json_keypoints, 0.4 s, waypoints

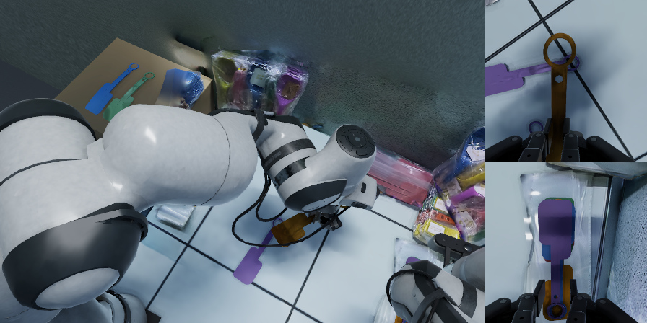R 357 -371 102, 2 -5 -100, 4 -100 6, 33. L 427 -74 116, -2 0 -100, -60 -80 1, 16. Camera 84 -38 954, 43 20 -88, 43 -90 0
{"right": {"points": [354.0, -364.3, 221.7, 355.7, -344.5, 100.5, 357.8, -397.1, 103.4]}, "left": {"points": [429.4, -73.4, 236.4, 416.1, -88.0, 116.7, 437.8, -59.1, 116.2]}}

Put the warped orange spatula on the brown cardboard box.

{"right": {"points": [353.8, -364.3, 221.5, 355.4, -345.0, 100.3, 357.6, -396.8, 103.2]}, "left": {"points": [432.1, -71.9, 238.2, 424.2, -80.5, 118.3, 436.4, -64.2, 118.1]}}
